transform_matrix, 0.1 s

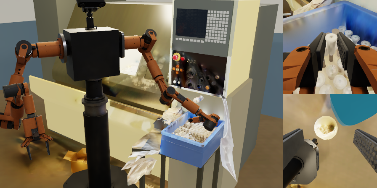R 366 -392 282, 25 4 -97, -1 -100 -4, 72. L 157 641 153, -87 15 -47, 16 99 2, 18. Base. Camera 1553 -477 992, -83 43 -34, 46 89 0
right matrix: 0.969 -0.009 0.247 0.366 -0.019 -0.999 0.037 -0.392 0.246 -0.041 -0.968 0.282; gripper: 0.072
left matrix: -0.466 0.158 -0.871 0.157 0.057 0.987 0.149 0.641 0.883 0.020 -0.469 0.153; gripper: 0.018
base: 0.000 0.000 0.000

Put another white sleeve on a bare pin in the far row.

right matrix: 0.969 -0.010 0.248 0.366 -0.020 -0.999 0.037 -0.392 0.247 -0.041 -0.968 0.282
left matrix: -0.466 0.158 -0.870 0.156 0.056 0.987 0.149 0.642 0.883 0.020 -0.469 0.151; gripper: 0.014
